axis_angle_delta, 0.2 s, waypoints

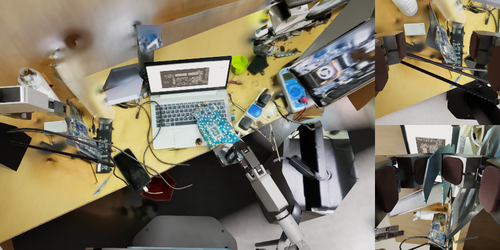R 473 -190 63, 85 53 9, 8 5 -100, 10. L 466 421 326, 28 0 -96, 5 -100 1, 102. Camera 73 -18 1241, 37 1 -93, 2 -100 0

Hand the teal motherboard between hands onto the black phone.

right position: 0.0 0.0 0.6; rotation: 0.41 -0.87 0.26 0.9; gripper: 1.4
left position: 0.0 0.0 0.0; rotation: -0.31 0.00 0.95 0.1
